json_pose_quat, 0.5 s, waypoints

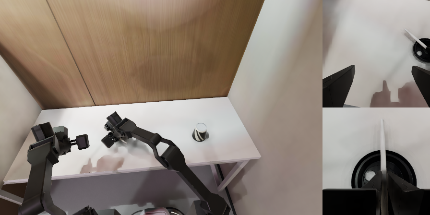R 446 221 37, 43 49 -76, 75 -66 0, 6. L 316 370 173, 66 11 -75, 17 -99 1, 75. Camera -100 -25 800, 70 -5 -72, -8 -100 -1
{"right": {"position": [0.446, 0.221, 0.037], "rotation": [0.146, -0.854, -0.386, -0.317], "gripper": 0.006}, "left": {"position": [0.316, 0.370, 0.173], "rotation": [0.026, -0.931, -0.082, -0.355], "gripper": 0.075}}

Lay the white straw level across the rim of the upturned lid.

{"right": {"position": [0.446, 0.221, 0.035], "rotation": [0.147, -0.852, -0.394, -0.313], "gripper": 0.028}, "left": {"rotation": [0.028, -0.931, -0.084, -0.354], "gripper": 0.076}}
